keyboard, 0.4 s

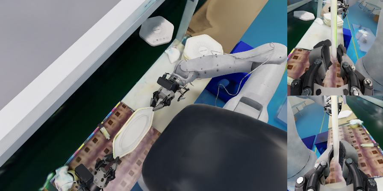R 41 682 157, -66 1 -75, -72 28 64, 10. L -114 683 -44, 59 1 81, 78 -28 -56, 10. Camera 967, 0 95 30, 100 0 0

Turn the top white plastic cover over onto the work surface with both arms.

R> f1 k18 l22 x10 L> r1 k18 l23 x10
